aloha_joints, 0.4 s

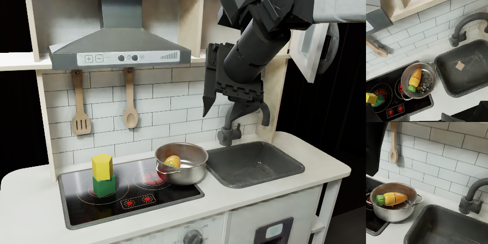R joints 11 74 67 -39 13 29, 336 50 192, 71 -9 -70, -31 -93 -20, 50. Camera -113 341 394, 83 -40 -38, -42 -91 5
[0.200, 1.288, 1.176, -0.687, 0.231, 0.511, 0.67]

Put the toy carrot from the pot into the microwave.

[0.251, 1.486, 1.187, -0.535, 0.303, 0.749, 0.67]
